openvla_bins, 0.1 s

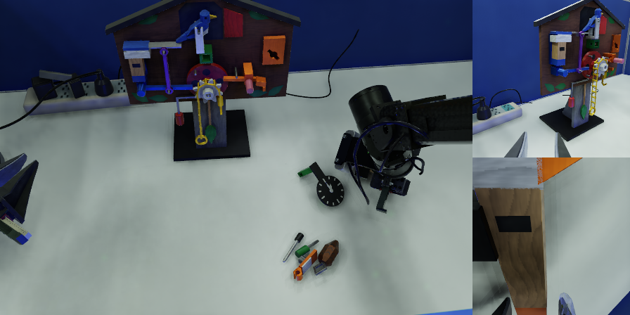R 298 25 780, 43 24 87, 33 -94 10, 31. L -284 11 576, 53 -71 46, 85 39 -36, 19. Camera 618, 0 -68 -73

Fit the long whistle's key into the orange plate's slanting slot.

128 128 128 128 128 128 89 128 128 128 128 128 128 51
